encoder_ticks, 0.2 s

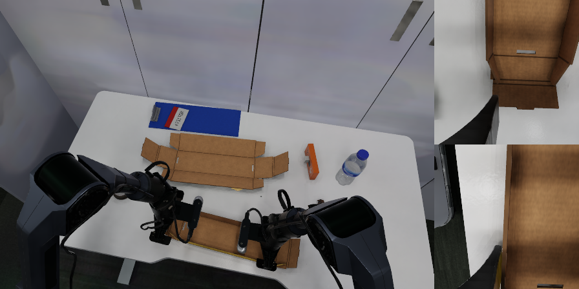R joints 33 136 -57 16 11 -73, 263 -109 15, 0 9 -100, 100 1 0, 94. L joints -29 119 -49 9 23 53, 262 169 88, 1 2 -100, -100 0 -1, 99. Camera 17 -16 958, 51 10 -85, 19 -98 0
2424,3600,1397,2234,2168,1221,94,1716,3407,1488,2149,2311,2654,99

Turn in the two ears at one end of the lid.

2424,3600,1398,2240,2173,1214,93,1720,3405,1497,2143,2306,2654,99
